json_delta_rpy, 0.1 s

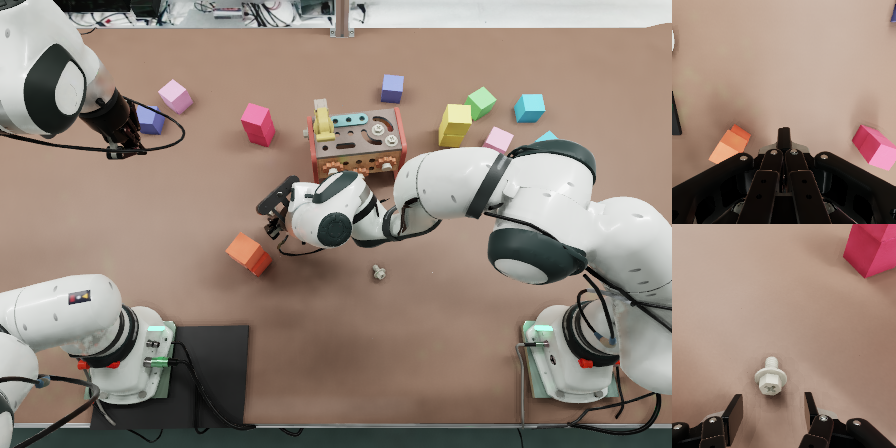R 314 184 35, 42 44 -80, 73 -68 1, 57. L 330 422 341, 0 0 -100, 100 1 0, 1. Camera -87 27 1040, 35 0 -94, 0 -100 0

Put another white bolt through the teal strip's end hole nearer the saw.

{"right": {"position": {"x": 0.7, "y": 0.9, "z": -1.4}}, "left": {"grip": 0.00}}
